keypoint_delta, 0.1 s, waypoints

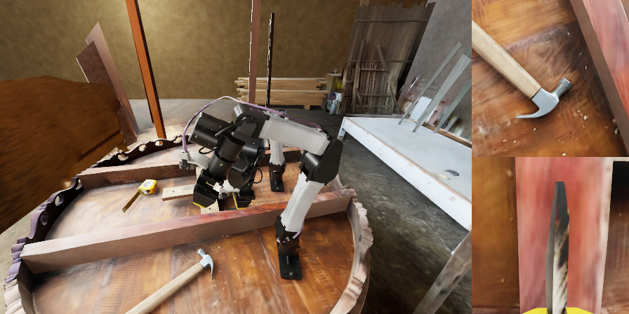R 13 537 587, -20 98 -5, -26 -1 97, 7. L -90 358 452, -47 88 3, 9 1 100, 94. Camera 663, 0 48 88, 100 0 0

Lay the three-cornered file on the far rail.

R499510502500500505503500495
